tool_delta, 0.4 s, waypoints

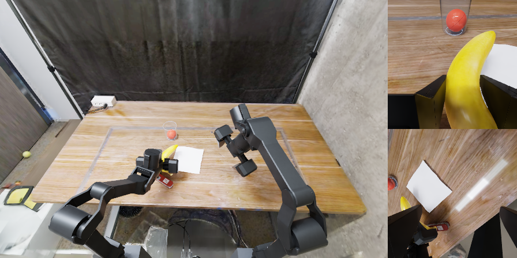R 125 570 411, -21 93 29, 50 36 -79, 86. L -156 718 501, 11 54 83, 99 -3 -12, 33. Camera 790, 0 71 70, 100 1 0

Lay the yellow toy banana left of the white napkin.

R500500500500500500500 L489423533527494473467
